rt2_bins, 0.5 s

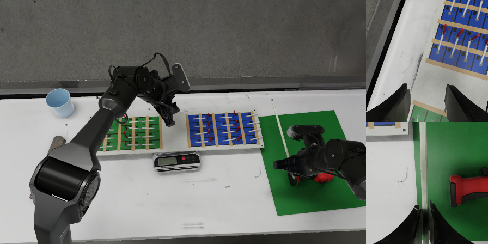R 267 -261 116, 22 13 -97, 8 -99 -11, 6. L 443 62 161, 29 -38 -88, -94 -30 -18, 34. Camera -22 42 871, 50 -1 -87, -1 -100 1

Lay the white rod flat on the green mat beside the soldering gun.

0 125 71 132 119 128 130 255 128 128 128 128 128 128 162
